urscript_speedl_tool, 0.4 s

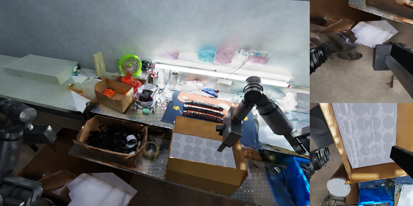R 352 615 437, -7 100 3, 38 0 93, 96. L -532 687 419, 1 100 3, 100 -1 -1, 96. Base. Camera 833, 2 65 76, 100 -3 0

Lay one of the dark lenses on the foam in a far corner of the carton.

speedl(in_tool([0.000, 0.000, 0.000, 0.00, 0.00, 0.00]), a=5) # right
rq_move(0) # right
speedl(in_tool([0.000, 0.000, 0.000, 0.00, 0.00, 0.00]), a=5) # left
rq_move(0) # left
set_base([0.052, 0.007, 0.078])
